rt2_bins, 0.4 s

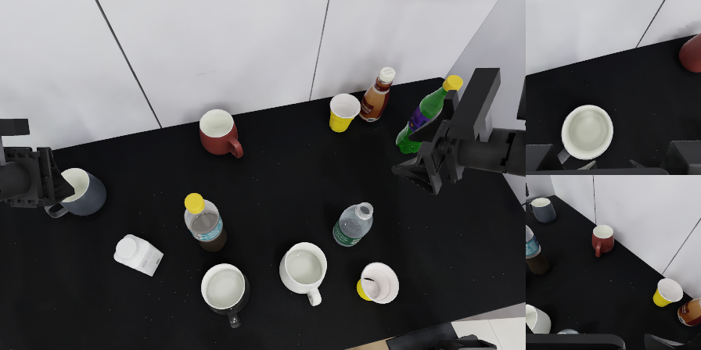R 342 -302 261, 66 53 -54, 66 -74 8, 66. L 500 306 152, 51 -33 -80, -37 -92 15, 36. Camera 152 1 749, 41 -12 -90, -28 -96 0

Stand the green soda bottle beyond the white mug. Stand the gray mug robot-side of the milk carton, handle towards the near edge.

0 143 91 137 131 129 90 29 128 128 128 128 128 128 131
